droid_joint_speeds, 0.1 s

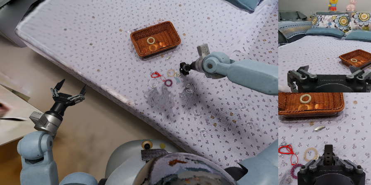R joints 53 37 -104 103 124 -28 28, 553 -242 99, 43 12 -90, 27 -96 0, 21. L joints 94 -61 -71 -135 -42 34 23, 419 318 264, 92 -29 -26, -29 -96 3, 104. Camera 123 46 926, 33 -2 -94, -5 -100 0

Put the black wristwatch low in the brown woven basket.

[0.07, 0.05, -0.16, -0.01, 0.04, 0.08, -0.06, 1.00, 0.00, 0.00, 0.00, 0.00, 0.00, 0.00, 0.00, 0.00]
